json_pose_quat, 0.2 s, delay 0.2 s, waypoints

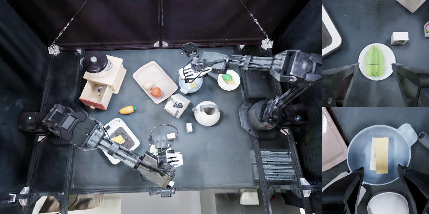R 187 -143 85, 16 3 -99, 27 -96 2, 54. L -163 20 94, 50 8 -86, 12 -99 -2, 53. Camera -275 18 974, 34 -1 -94, -3 -100 0
{"right": {"position": [0.187, -0.143, 0.085], "rotation": [0.004, -0.987, -0.139, -0.084], "gripper": 0.054}, "left": {"position": [-0.163, 0.020, 0.094], "rotation": [0.026, -0.963, -0.053, -0.263], "gripper": 0.053}}

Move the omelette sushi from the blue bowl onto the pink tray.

{"right": {"position": [0.198, -0.143, 0.060], "rotation": [0.002, -0.987, -0.139, -0.083], "gripper": 0.053}, "left": {"rotation": [0.031, -0.962, -0.051, -0.267], "gripper": 0.055}}
